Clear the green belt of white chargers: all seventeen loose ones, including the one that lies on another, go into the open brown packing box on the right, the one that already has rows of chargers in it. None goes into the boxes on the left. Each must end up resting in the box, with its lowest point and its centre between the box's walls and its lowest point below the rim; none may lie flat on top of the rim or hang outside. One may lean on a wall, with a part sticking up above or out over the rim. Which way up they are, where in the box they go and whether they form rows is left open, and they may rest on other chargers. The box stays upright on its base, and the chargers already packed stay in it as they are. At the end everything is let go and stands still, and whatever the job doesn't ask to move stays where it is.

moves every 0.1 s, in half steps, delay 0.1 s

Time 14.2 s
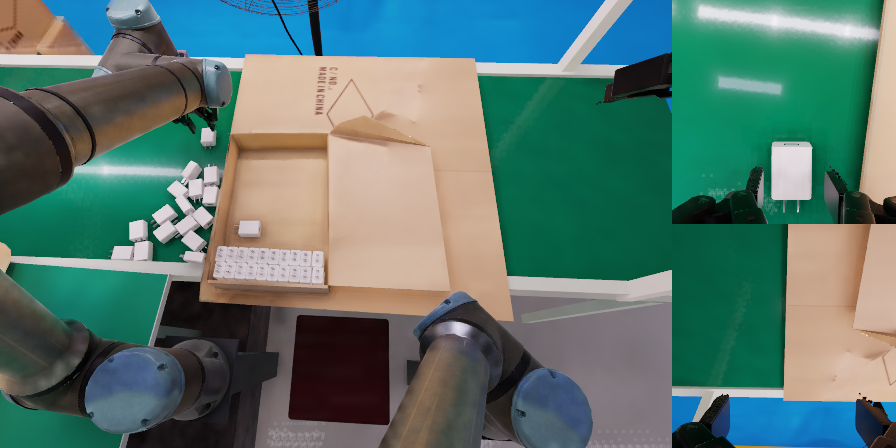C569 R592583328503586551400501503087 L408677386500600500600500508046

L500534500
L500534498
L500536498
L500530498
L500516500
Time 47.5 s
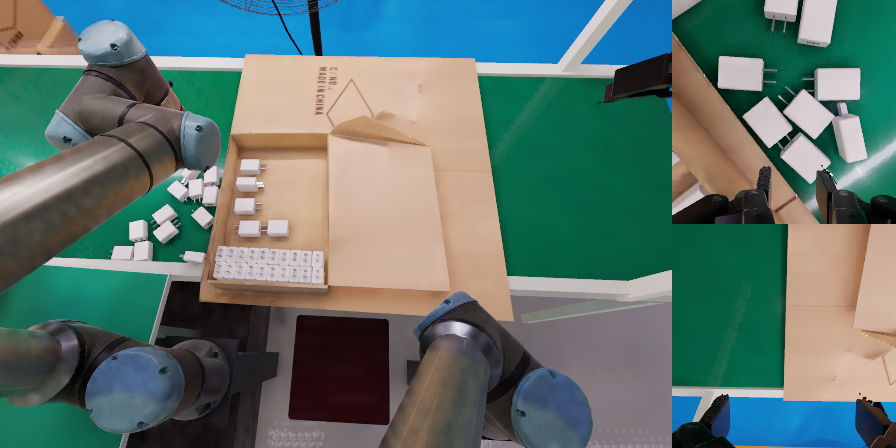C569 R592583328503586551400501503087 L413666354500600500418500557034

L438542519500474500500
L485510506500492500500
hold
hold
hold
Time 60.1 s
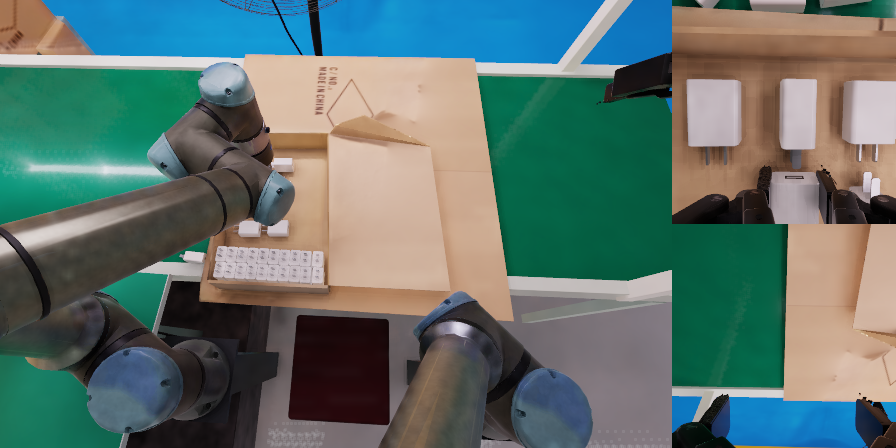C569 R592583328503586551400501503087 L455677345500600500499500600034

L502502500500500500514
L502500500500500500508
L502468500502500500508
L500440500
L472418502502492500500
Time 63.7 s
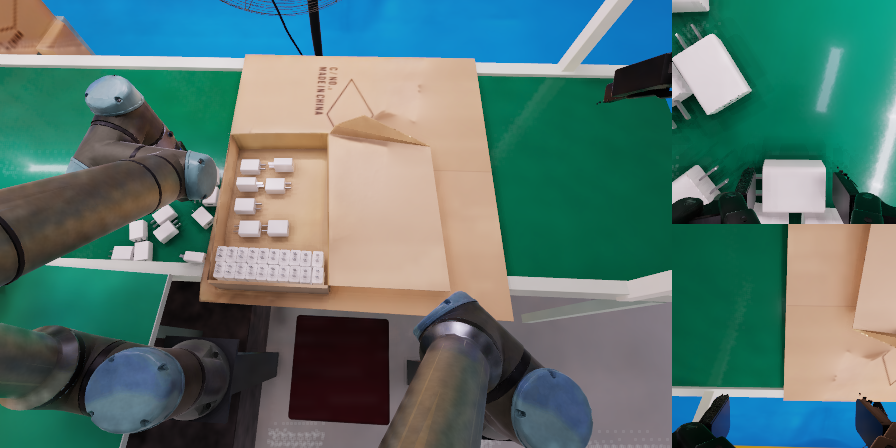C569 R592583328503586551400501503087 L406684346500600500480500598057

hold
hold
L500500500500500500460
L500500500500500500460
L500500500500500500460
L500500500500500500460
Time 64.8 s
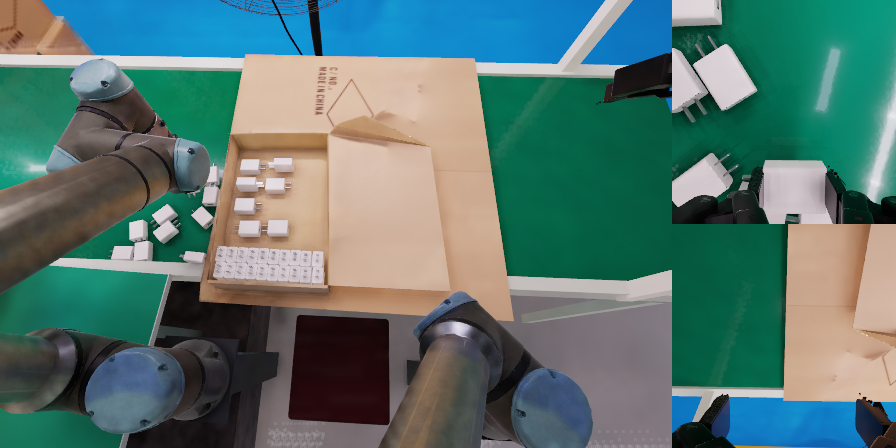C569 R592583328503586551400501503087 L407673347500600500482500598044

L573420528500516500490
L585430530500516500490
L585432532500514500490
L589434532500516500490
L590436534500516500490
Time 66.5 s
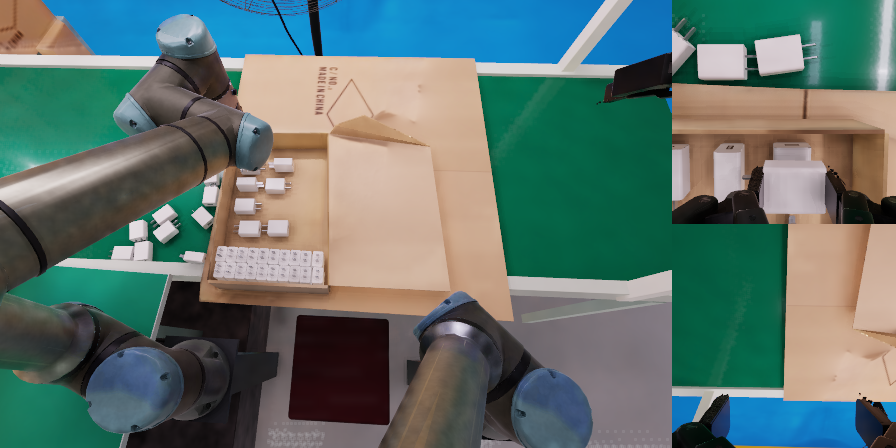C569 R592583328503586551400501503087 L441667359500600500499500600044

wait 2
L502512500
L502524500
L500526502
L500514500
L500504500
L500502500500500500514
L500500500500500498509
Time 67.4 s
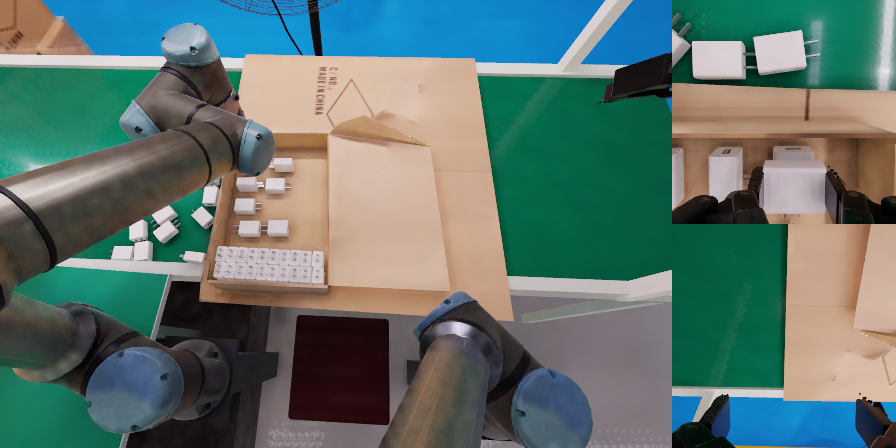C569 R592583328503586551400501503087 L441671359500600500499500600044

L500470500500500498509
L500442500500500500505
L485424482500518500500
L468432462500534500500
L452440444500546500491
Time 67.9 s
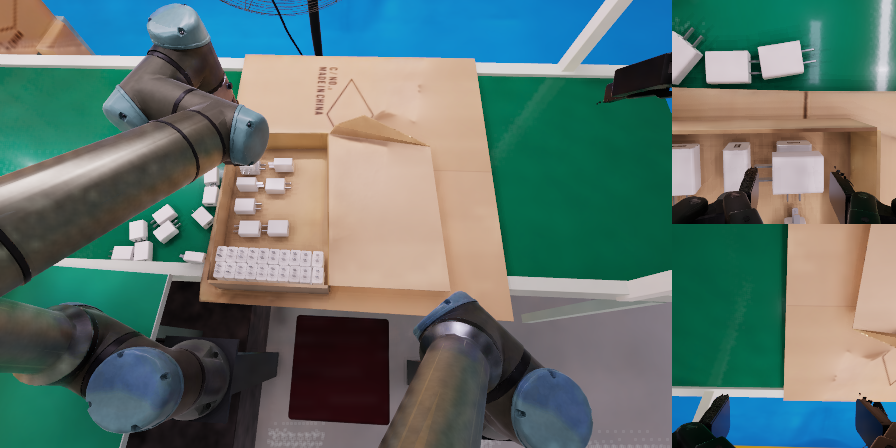C569 R592583328503586551400501503087 L439661357500600500505500600053

L449446441502544500491
L447450439502544500491
L447450439500544500500
L466468462500528500500
L484486484500512500500
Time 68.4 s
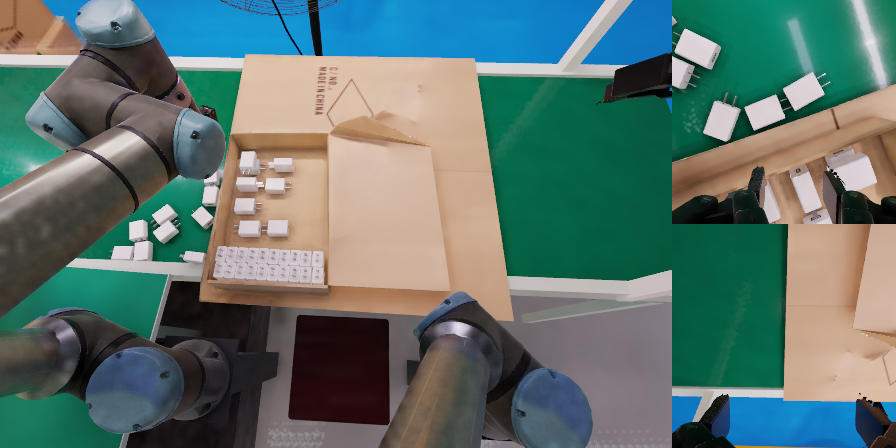C569 R592583328503586551400501503087 L428649344500600500539500592044

hold
hold
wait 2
L493520493500506500500
L472564476500518500500
L448618449500534500500
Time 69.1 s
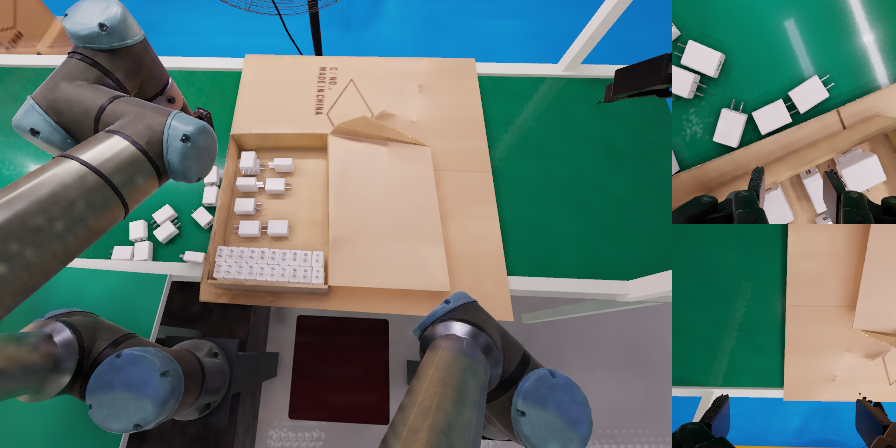C569 R592583328503586551400501503087 L426651342500600500543500590044

L431644425500544500500
L433636417500542500500
L452592434500530500500
L477544465500514500500
L493510491
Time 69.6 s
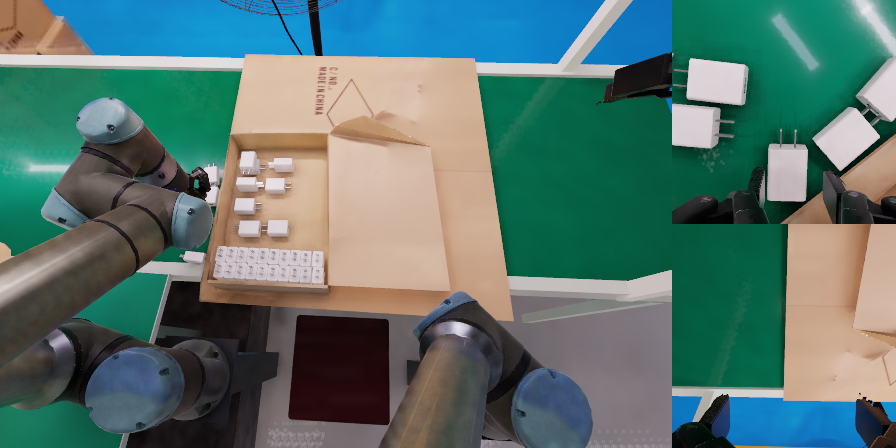C569 R592583328503586551400501503087 L414677328500600500566500575044

hold
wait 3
L500512502
L500524500
L500534500
L500534498
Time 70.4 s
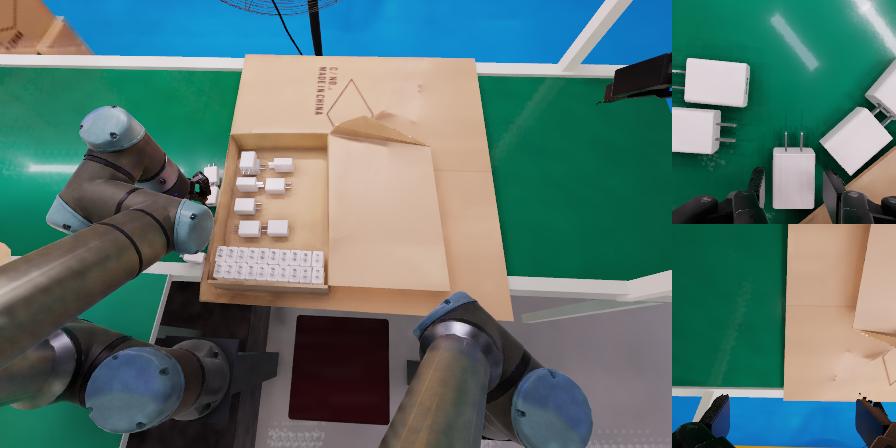C569 R592583328503586551400501503087 L413680327501600500567499575044

L500534500
L500526498
L500514500
L500504498
L500502500500500502460
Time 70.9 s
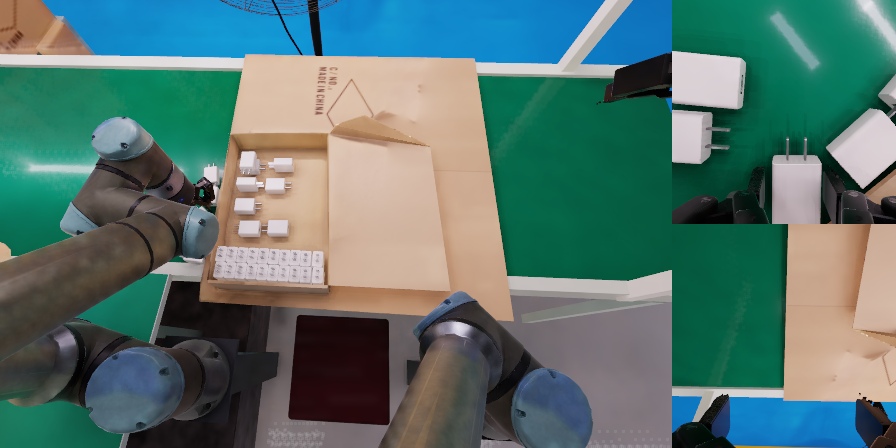C569 R592583328503586551400501503087 L413685327501600500567499575044

L500500500500500502460
L500500500500500500460
L500500500500500500466
L500470500500500500466
L500440500500500500466
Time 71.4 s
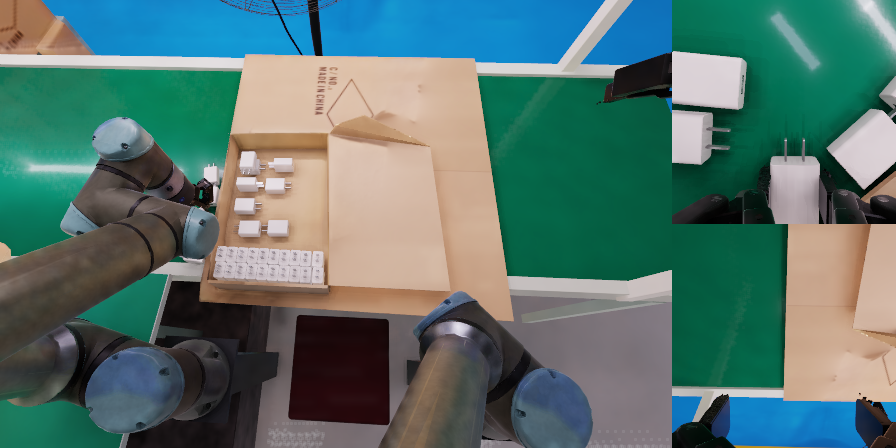C569 R592583328503586551400501503087 L413685327500600500567500575034

L506408501500482500490
L512404500500466500490
L529402504500454500490
L539406504500456500490
L555414506500456500490
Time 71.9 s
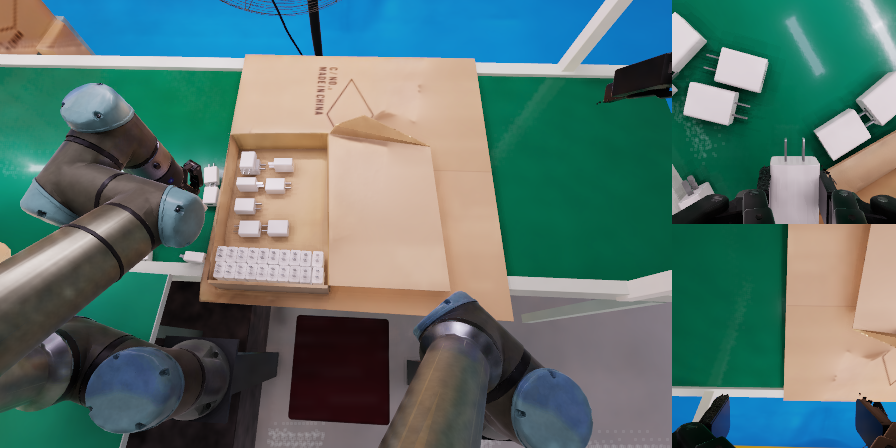C569 R592583328503586551400501503087 L416666327500600500550500586034

L563420505500454500490
L576430505500454500490
L582436506500454500490
L555462504500472500490
L523482503502488500490
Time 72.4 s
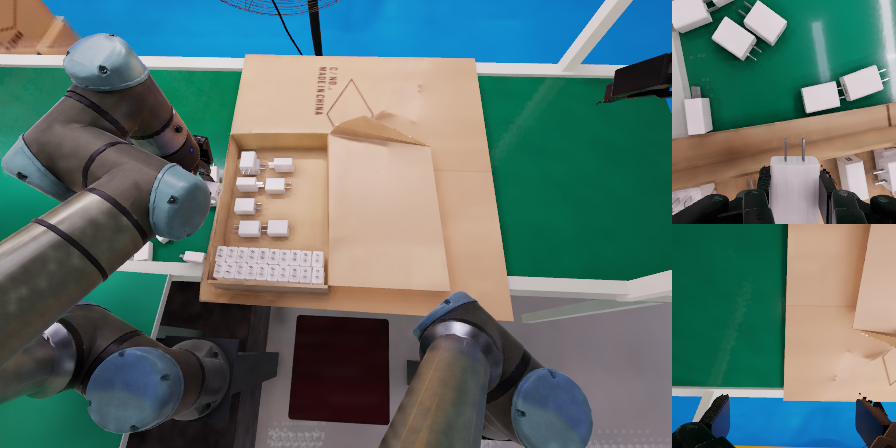C569 R592583328503586551400501503087 L431649329500600500518500598034

hold
hold
hold
hold
L513512504
L548538513500494500490
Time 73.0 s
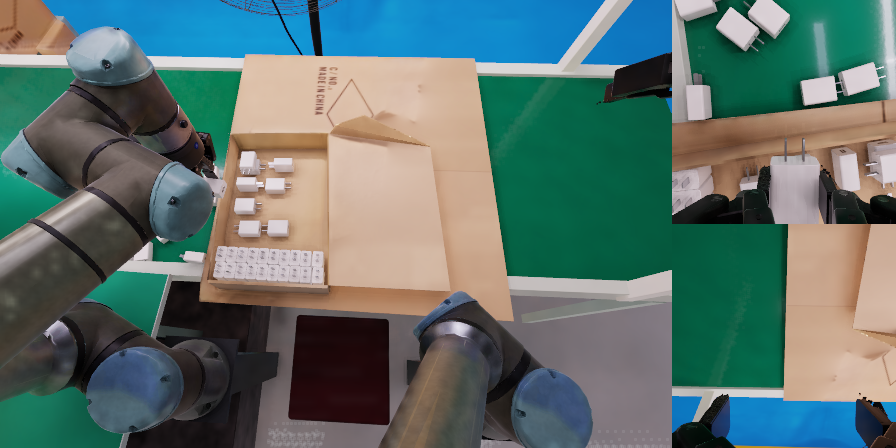C569 R592583328503586551400501503087 L433648329500600500515500599034

L592574521498486500490
L624602519498480500490
L630612508500480500490
L615600496500482500490
L577568491500488500490
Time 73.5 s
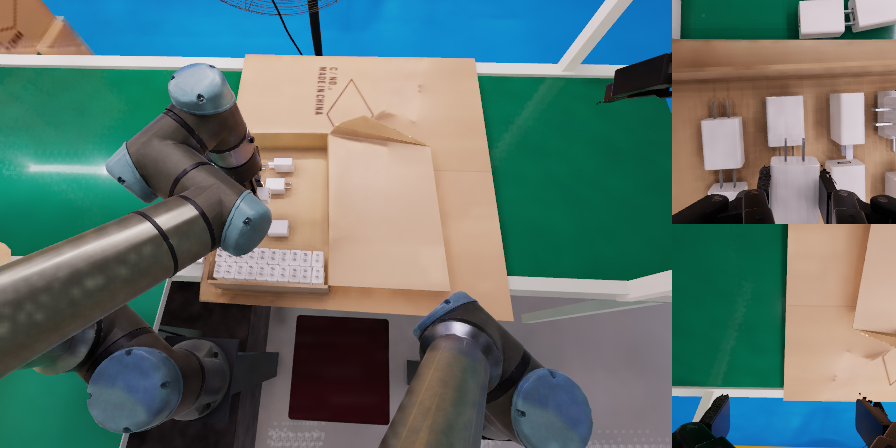C569 R592583328503586551400501503087 L455666332500600500503500600034

L536534495498494500490
L510510497
hold
hold
hold
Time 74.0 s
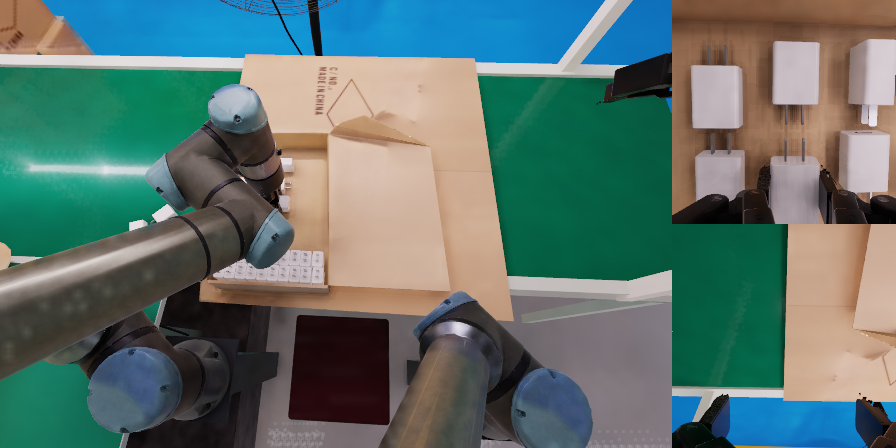C569 R592583328503586551400501503087 L462673331500600500499500600034

L500512500
L500524500
L500526500
L500514500
hold
L500500500500500500514
L500500500500500500512
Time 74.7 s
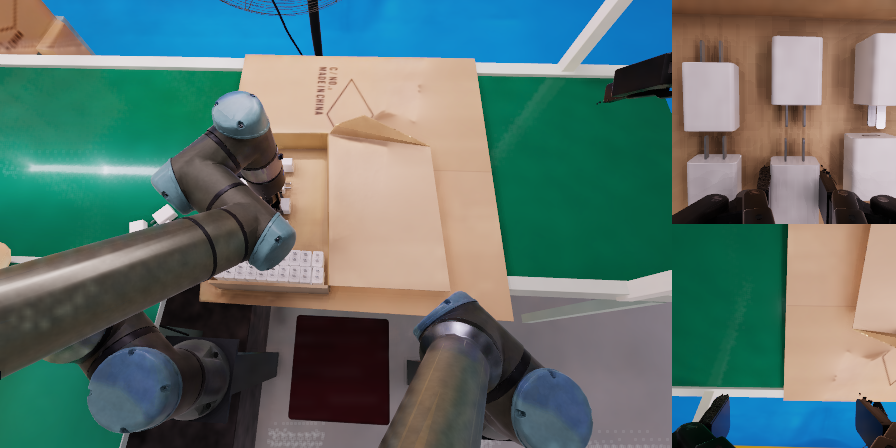C569 R592583328503586551400501503087 L462676331500600500499500600034

L500470500500500500512
L500440500500500500508
L461418496502516500500
L422420489502532500500
L391424485502546500500
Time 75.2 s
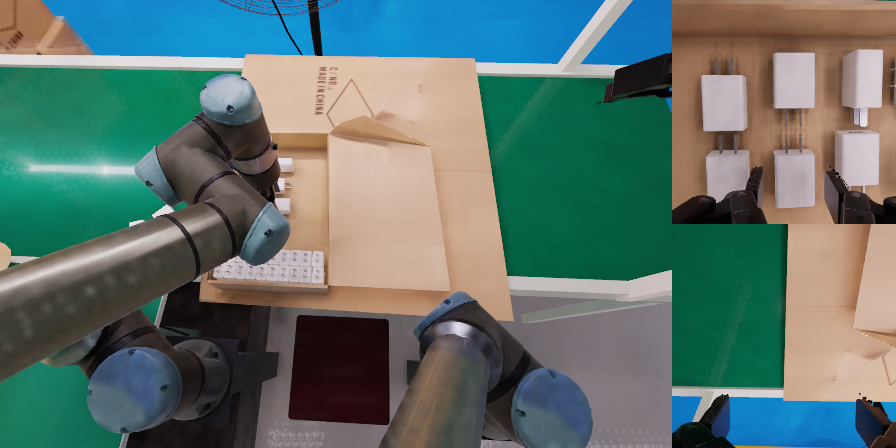C569 R592583328503586551400501503087 L459666330500600500505500600046

L389426484500546500500
L389428484500546500500
L389428484500544500500
L389428484500544500500
L387428484500544500500
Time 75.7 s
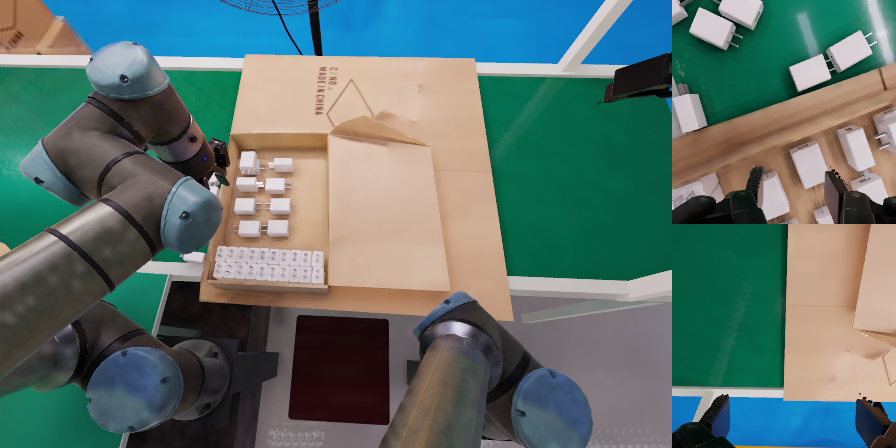C569 R592583328503586551400501503087 L433650327500600500540500592046

L387430484500544500500
L387430484500546500500
L387430484500546500500
L387430484500546500500
L428456490500528500500
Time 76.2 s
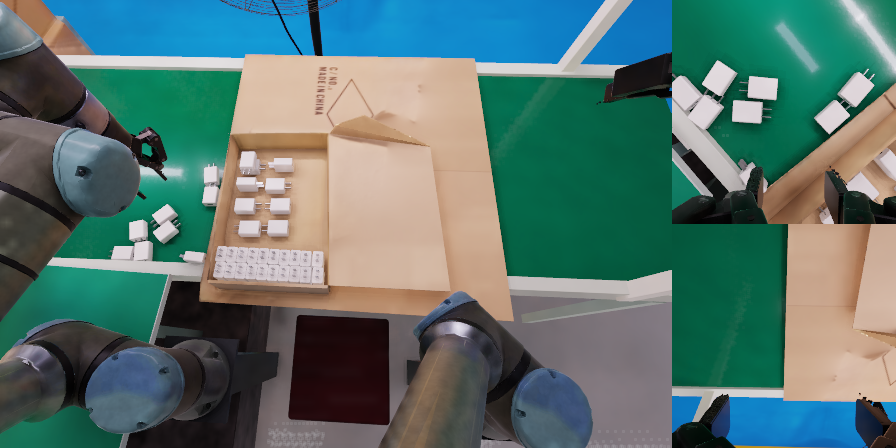C569 R592583328503586551400501503087 L408634323500600500569500572046

L469480494500512500500
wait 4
L496506503
L485528508500508500500
L470558516500516500500
L454590519500526500500
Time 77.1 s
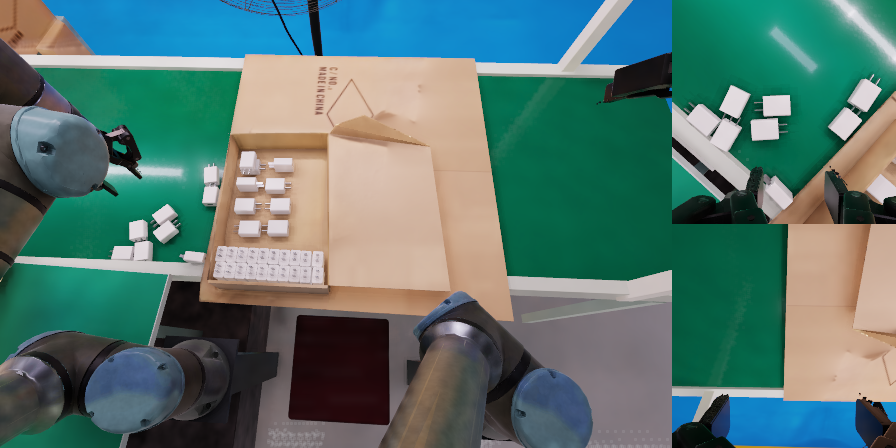C569 R592583328503586551400501503087 L400633323500600500577500564046

L442610516500530500500
L430624506500534500500
L426628494500536500500
L426626480500536500500
L431614472500534500500
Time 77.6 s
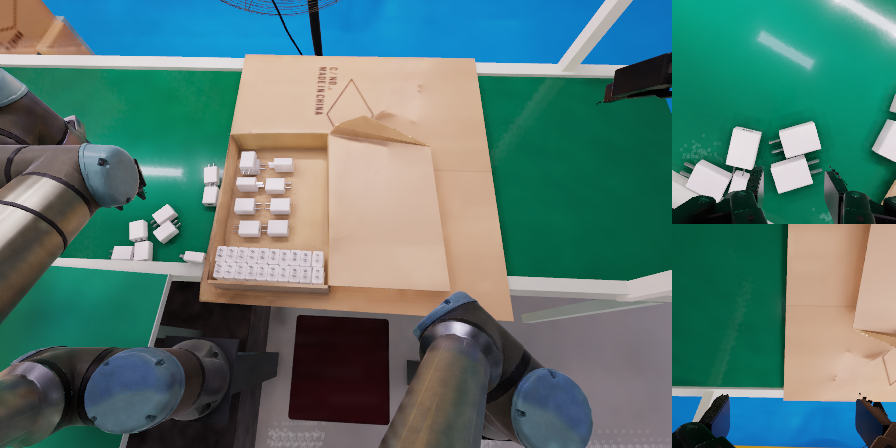C569 R592583328503586551400501503087 L386659324500600500591500542046

L441598466500530500500
L455574468500524500500
L473548478500514500500
L486520490
L496506499
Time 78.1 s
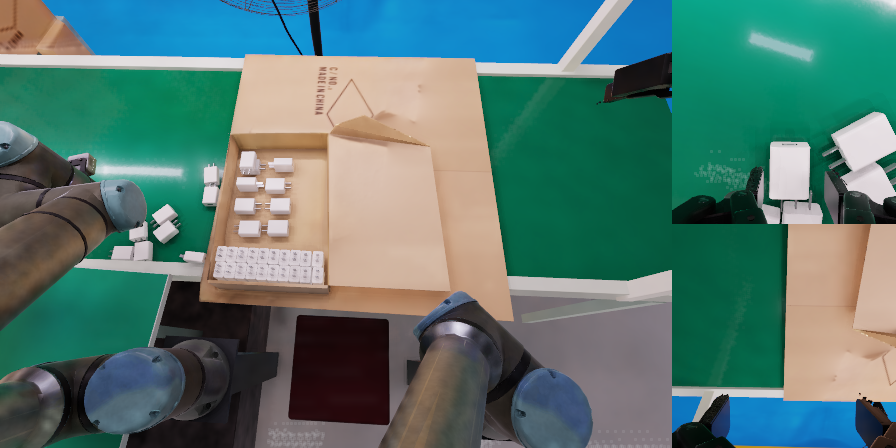C569 R592583328503586551400501503087 L376677318500600500597500525046

hold
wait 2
L500512500
L500524500
L500534498
L498534500
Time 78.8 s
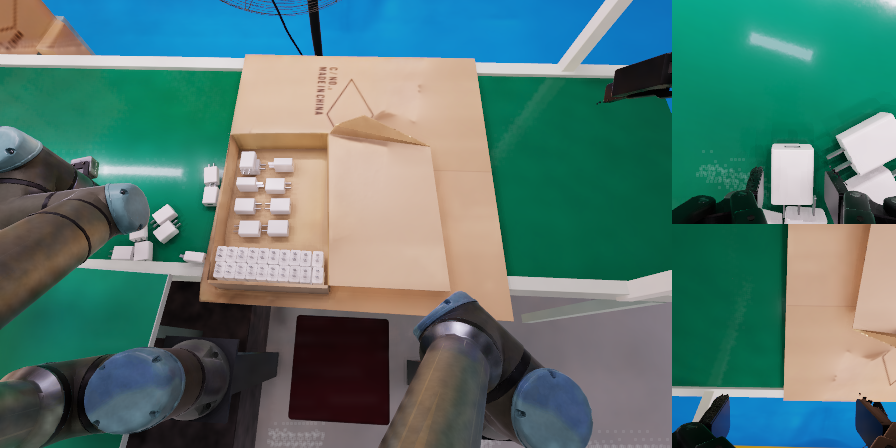C569 R592583328503586551400501503087 L376680318500600500597500525046

L500522500
L500510500
hold
hold
hold
L500500500500500500460
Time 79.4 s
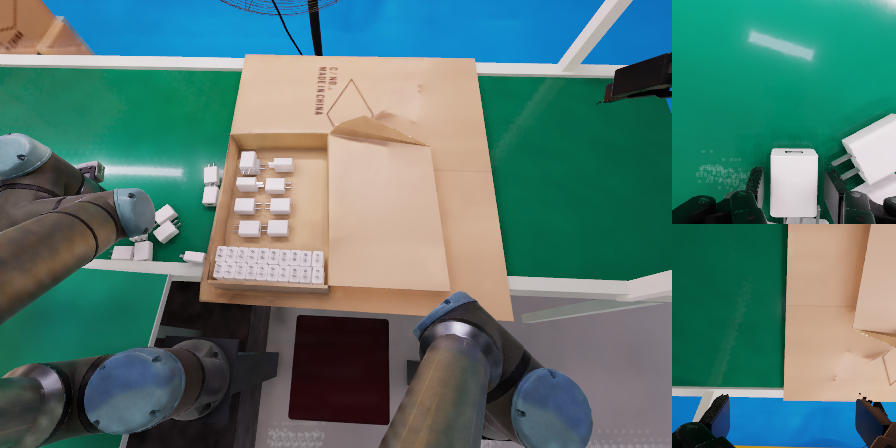C569 R592583328503586551400501503087 L376683318500600500597500525046

L500500500500500500460
L500500500500500500460
L500500500500500500467
L500470500500500500467
L500440500500500500467
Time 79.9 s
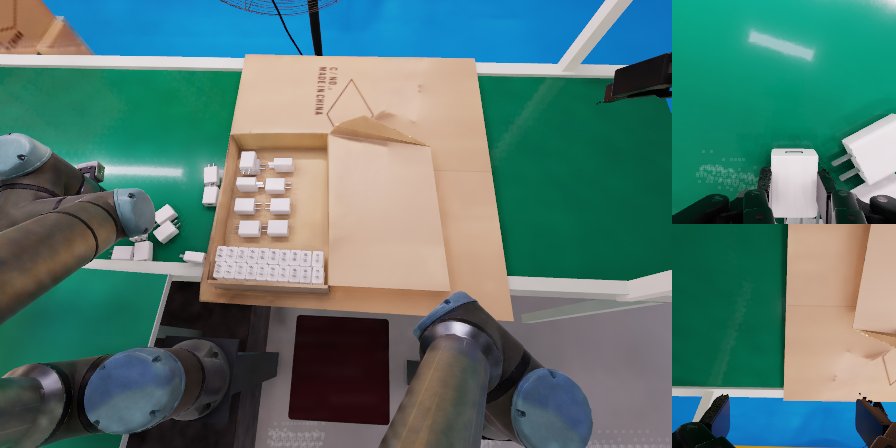C569 R592583328503586551400501503087 L376683318500600500597500525033

L536416501500484500490
L575420501500468500490
L607424501500456500490
L609426500502456500490
L611428500500456500490
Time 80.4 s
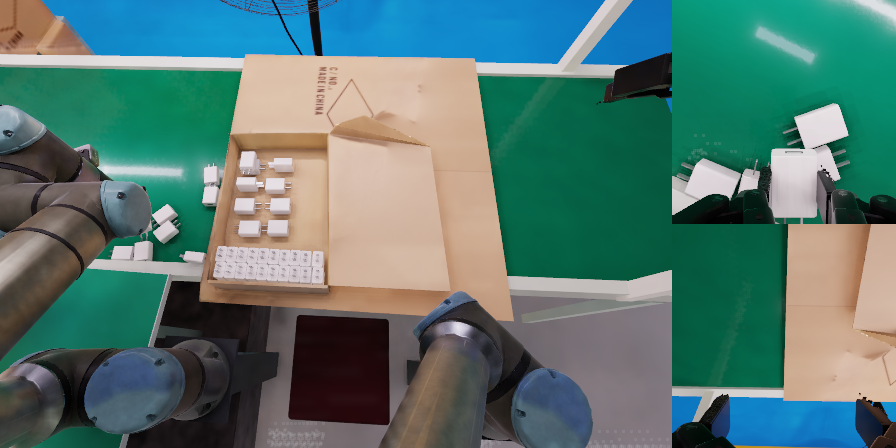C569 R592583328503586551400501503087 L389666318500600500590500543033

L611430500500456500490
L611430500500454500490
L611430498502454500490
L611430500500454500490
L613432500500456500490
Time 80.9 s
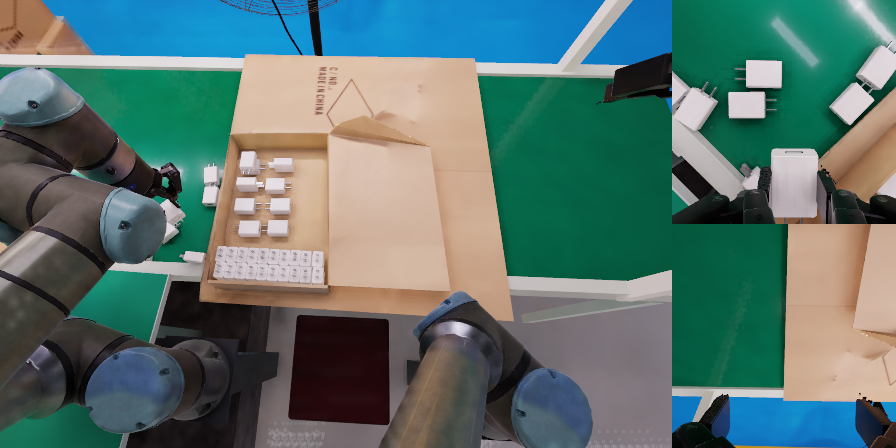C569 R592583328503586551400501503087 L414651318500600500570500572033

L613430500500456500490
L613430498500456500490
L611430498500454500490
L613432500500454500490
L571458500500472500490
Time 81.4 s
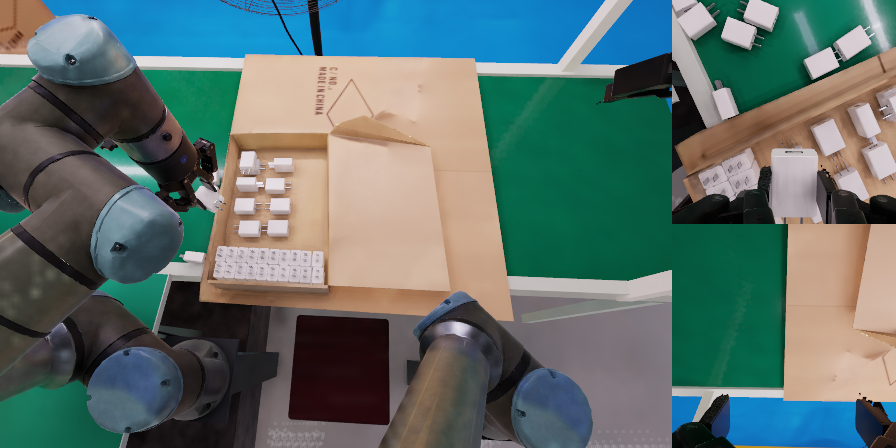C569 R592583328503586551400501503087 L439635317500600500540500592033

L530482500500488500490
hold
hold
hold
hold
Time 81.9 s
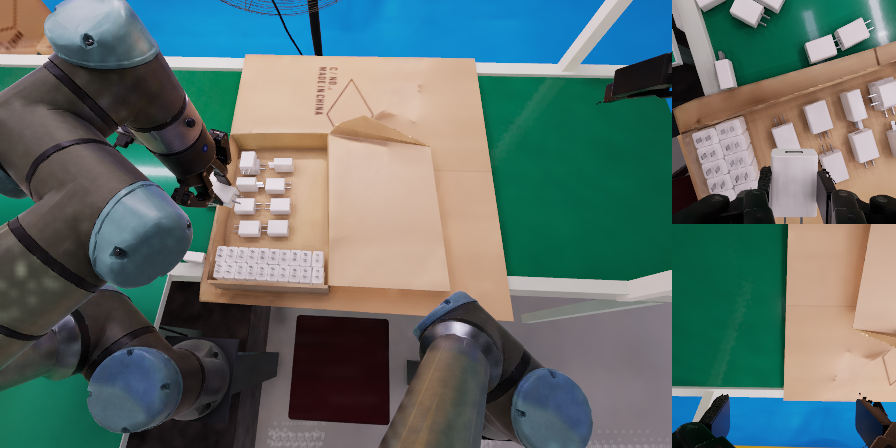C569 R592583328503586551400501503087 L446631317500600500532500595033

L510512503500498500490
L536540511500492500490
L572578520500482500490
L598612520500472500490
L611632510500468500490
L608640495500466500490
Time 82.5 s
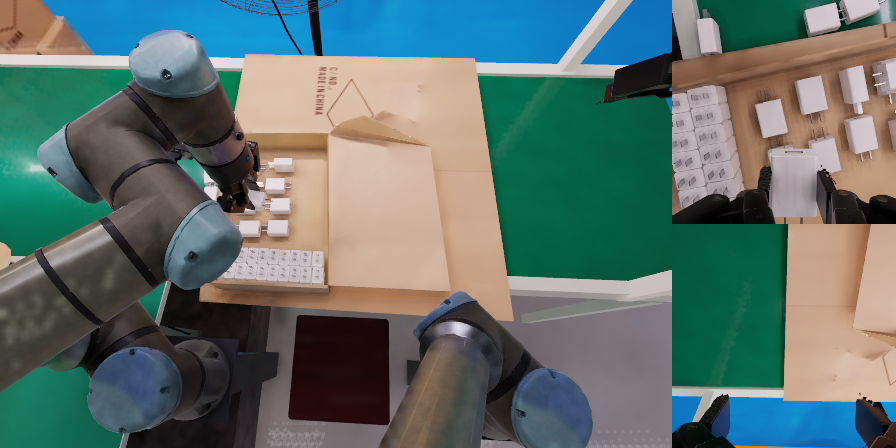C569 R592583328503586551400501503087 L459646320500600500520500598033

L593630485498468500490
L570608478498474500490
L544570484500484500490
L519532489500492500490
L506508499
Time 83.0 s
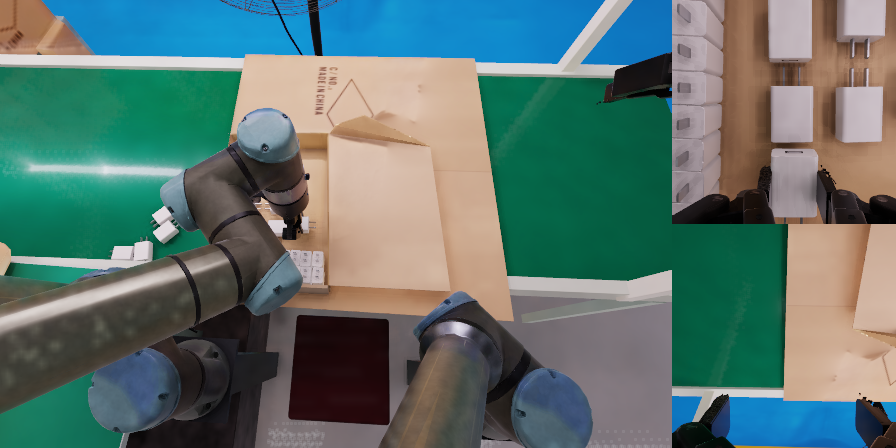C569 R592583328503586551400501503087 L476670317500600500500500600033

hold
hold
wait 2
L500510500
L500524500
L500526500
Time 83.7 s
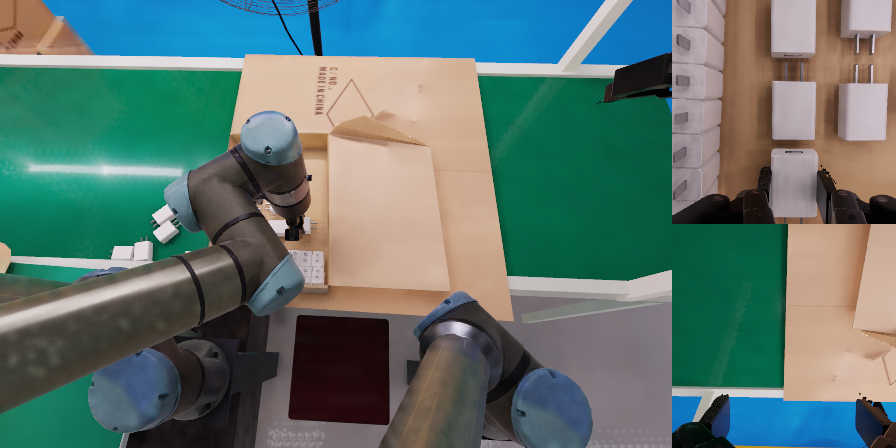C569 R592583328503586551400501503087 L476671317500600500499500600033

L500514500
hold
L498500498500500500514
L498500498500500500509
L498470498500500500509
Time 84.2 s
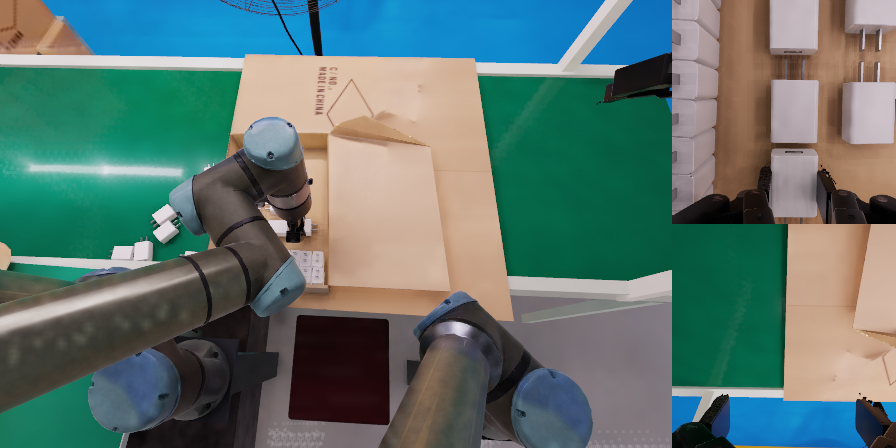C569 R592583328503586551400501503087 L476673317500600500499500600035

L500440500
L469424507502516500500
L433434510500534500500
L405440514500546500515
L405440514500546500515
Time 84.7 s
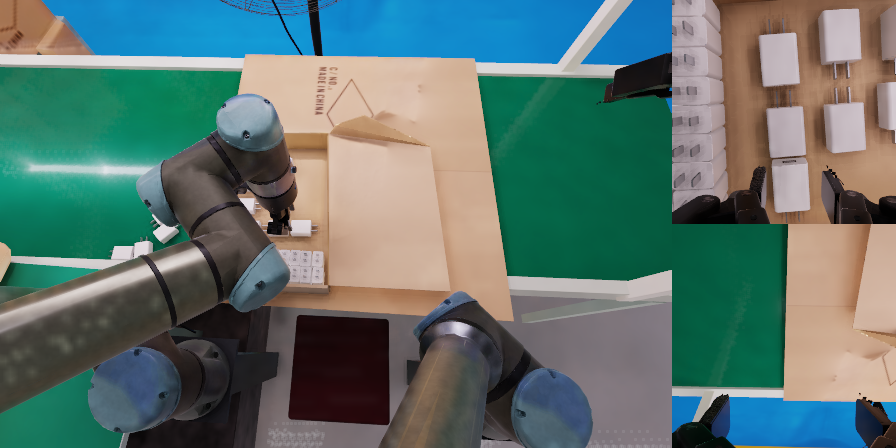C569 R592583328503586551400501503087 L468662318500600500512500599042

L407440513502546500514
L405440514502546500500
L405440514500544500500
L405440514500544500500
L407442513500544500500
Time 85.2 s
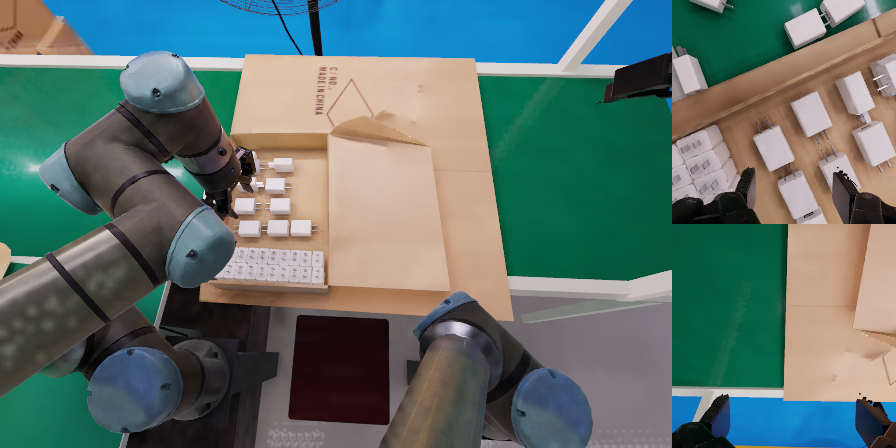C569 R592583328503586551400501503087 L447648321500600500546500589057

L405442512500546498500
L439462509500530500500
L474482504500514500500
hold
hold
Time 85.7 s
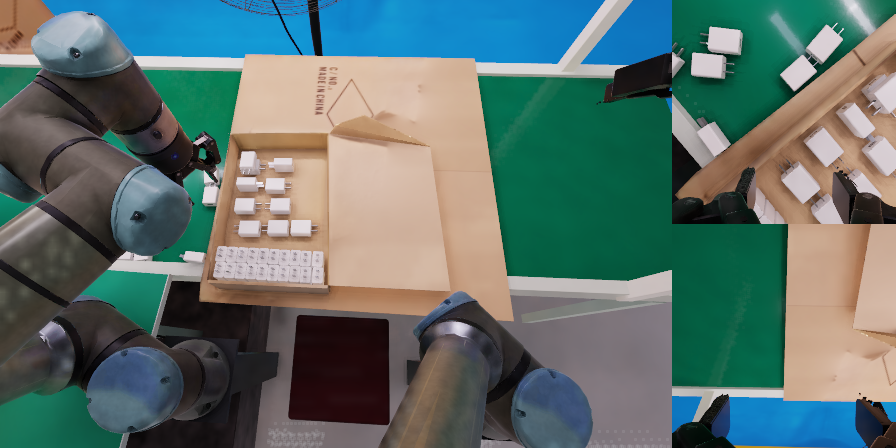C569 R592583328503586551400501503087 L433640323500600500565500576057

hold
L493508505
L472532518
L438564535500504500500
L405596544500508500500
L376614540500510500500
L360624526500510500500
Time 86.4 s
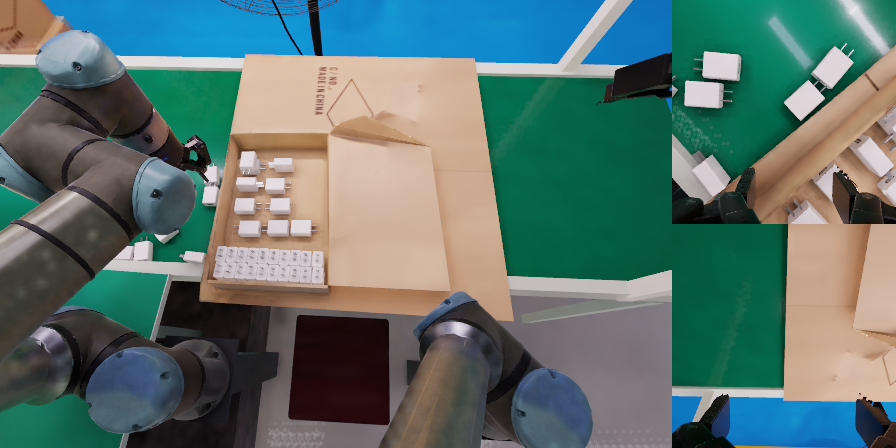C569 R592583328503586551400501503087 L421652329500600500568500574057

L353622507500510500500
L365612489500510500500
L390588479500508500500
L429558482
L468526490
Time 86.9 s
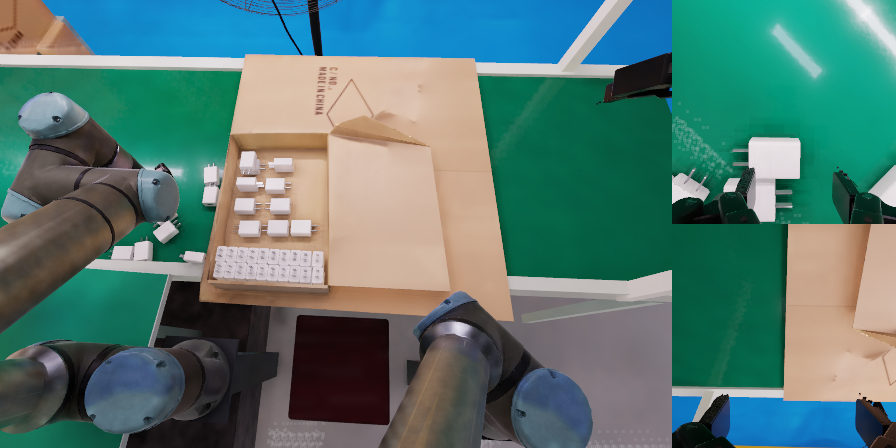C569 R592583328503586551400501503087 L392675329500600500573500569057

L492508497
hold
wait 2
L500512498
L500524498
L500534498
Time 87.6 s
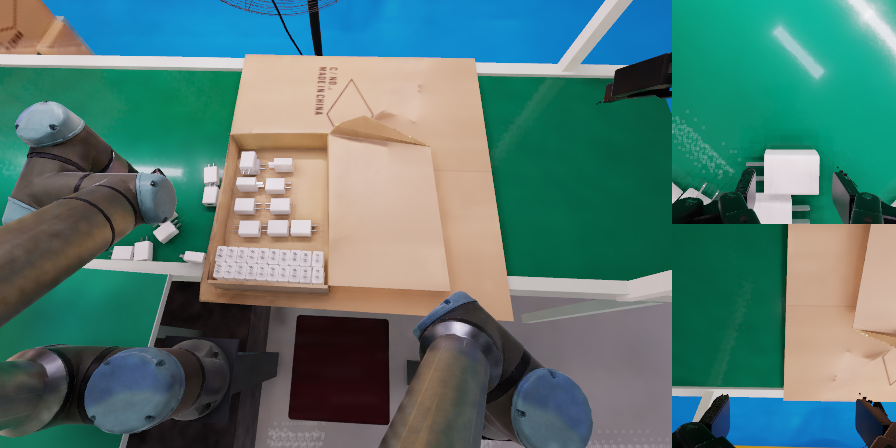C569 R592583328503586551400501503087 L390679329500600500573500568057

L500534500
L500524500
L500512500
hold
hold
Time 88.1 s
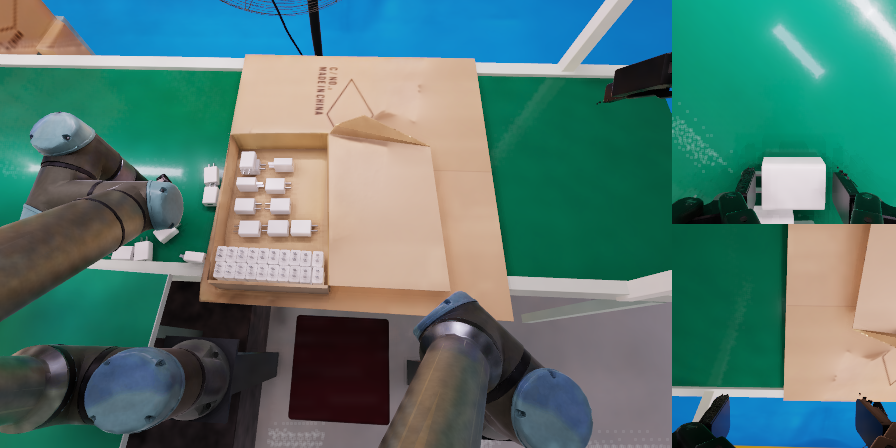C569 R592583328503586551400501503087 L390684329500600500573500568057

hold
L500500500500498500460
L500500500500498500460
L500500500500500500460
L500500500500500500460
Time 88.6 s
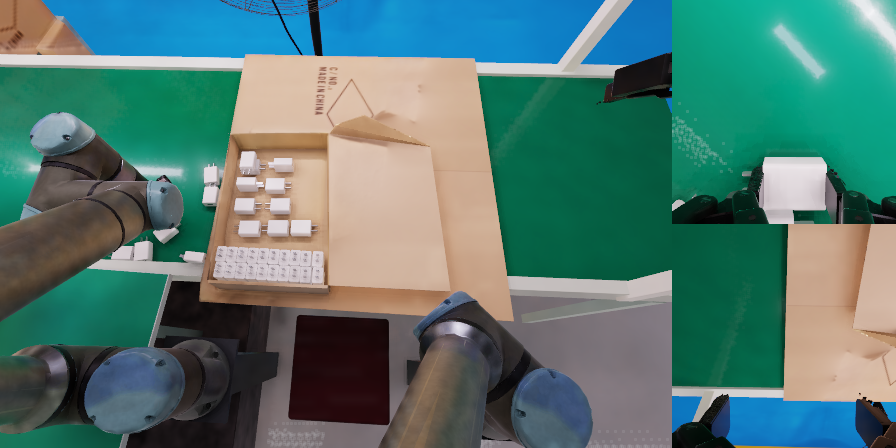C569 R592583328503586551400501503087 L390684328500600500572500569044

L500470500500500500460
L500440500500500500460
L529416502500484500490
L557418504500468500490
L584424506500454500490
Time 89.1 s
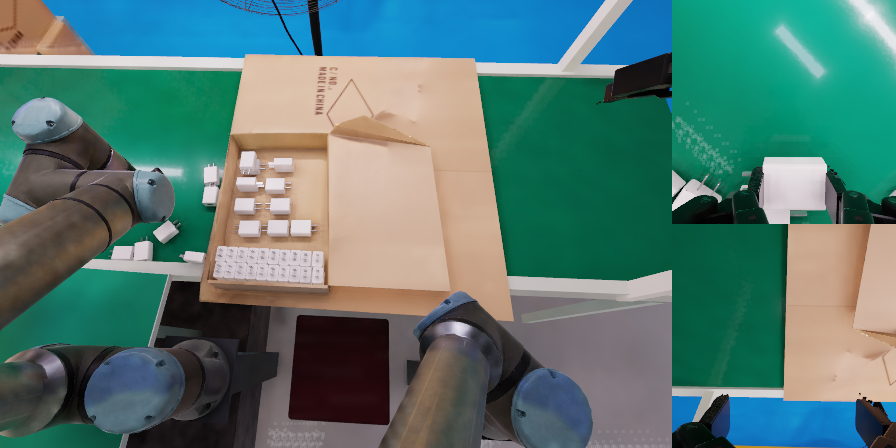C569 R592583328503586551400501503087 L392674328500600500569500572044

L590428507500454500490
L594434507500454500490
L596434506500456500490
L596436506502456500490
L598436506502456500490
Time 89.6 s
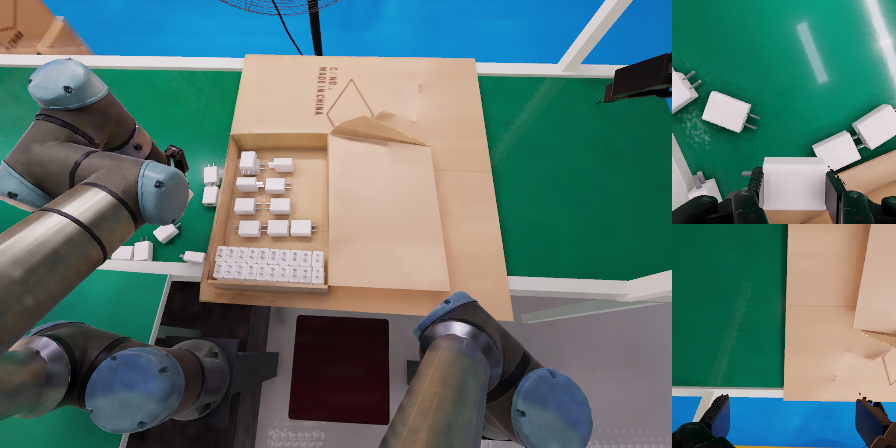C569 R592583328503586551400501503087 L413659330500600500539501592044

L598438504500454500490
L598438504500454500490
L563460503500472500490
L527482502500488500490
hold
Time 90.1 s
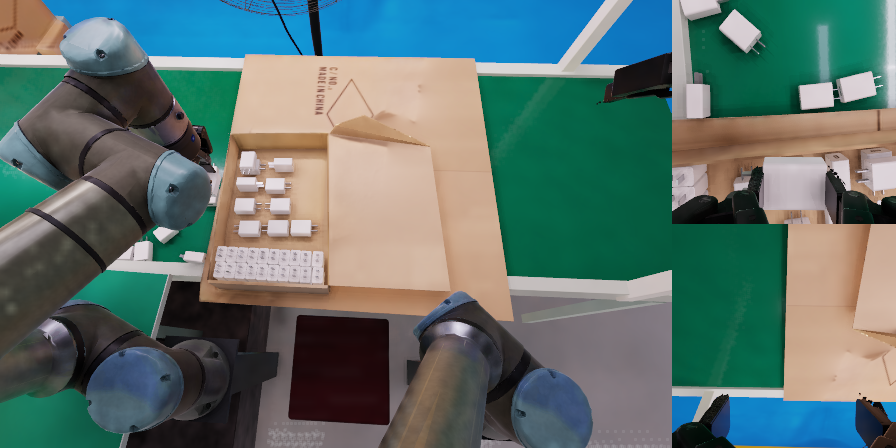C569 R592583328503586551400501503087 L432647331500600500510500600044

hold
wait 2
L515524504500496500490
L546576508500488500490
L569624504500480500490
L562616497500482500490
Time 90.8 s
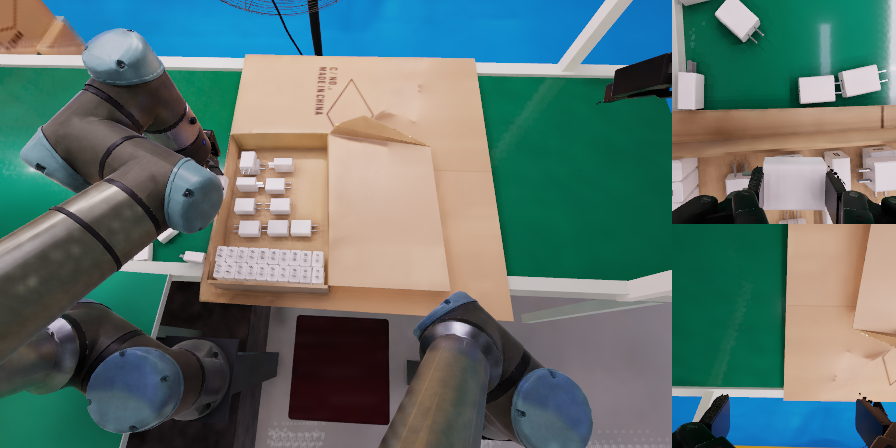C569 R592583328503586551400501503087 L436655332500600500505500600044

L534562495500490500490
L510516499
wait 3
L500512500
L500524500
L500526500
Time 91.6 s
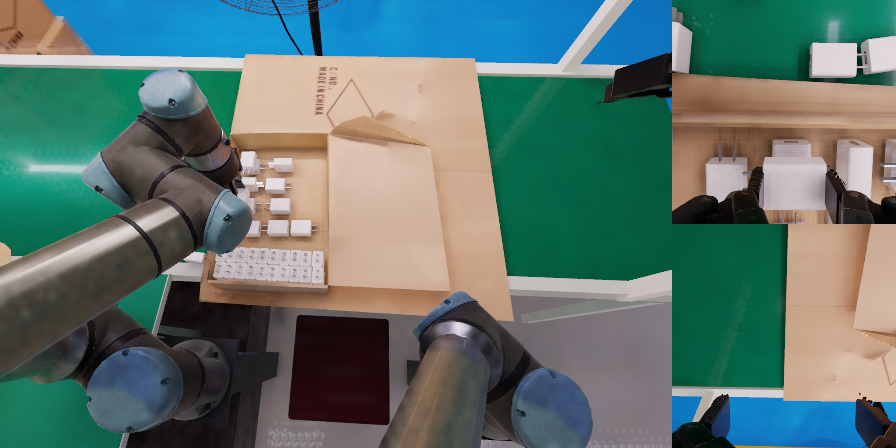C569 R592583328503586551400501503087 L442667331500600500499500600044

L500514500
L500504500
L500502498500500500514
L500502498500500500509
L500472500500500500509
